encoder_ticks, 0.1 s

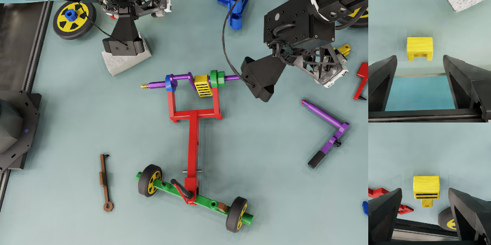R joints -18 8 40 -24 63 -37, 150 -262 35, 26 -39 -88, 84 54 1, 46. L joints 31 20 19 33 39 101, 298 118 47, 46 -5 -88, 7 100 -2, 45. Camera -244 -205 707, 34 29 -89, 10 -96 -27
1840,2140,2502,1779,2759,1627,46,2400,2273,2259,2419,2487,3195,45

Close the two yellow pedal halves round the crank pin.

1835,2148,2510,1772,2744,1629,46,2404,2294,2255,2422,2475,3194,46
